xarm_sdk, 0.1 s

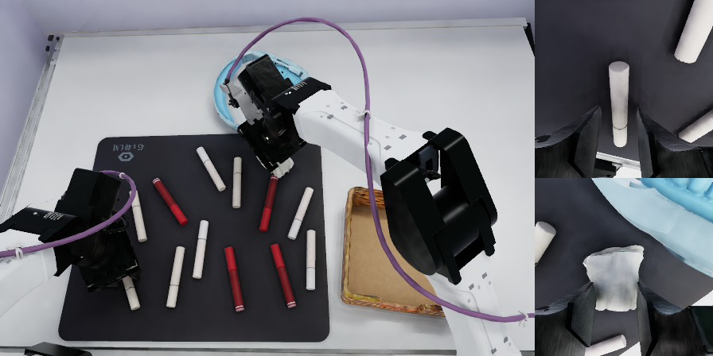R 409 5 20, 29 26 -92, 67 -74 0, 38. L 175 271 20, 17 9 -98, 43 -90 -1, 34. Camera 10 -17 737, 44 5 -89, 2 -100 -4
right.set_servo_cartesian([409.3, 5.3, 19.8, 179.7, -23.2, 42.2])
right.set_gripper_position(339)
left.set_servo_cartesian([175.2, 271.2, 19.5, -179.5, -11.1, 25.7])
left.set_gripper_position(304)

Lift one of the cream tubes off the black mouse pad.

right.set_servo_cartesian([412.1, -1.7, 17.8, 178.5, -22.8, 42.2])
right.set_gripper_position(256)
left.set_servo_cartesian([175.2, 271.0, 19.6, -179.6, -11.1, 25.7])
left.set_gripper_position(261)
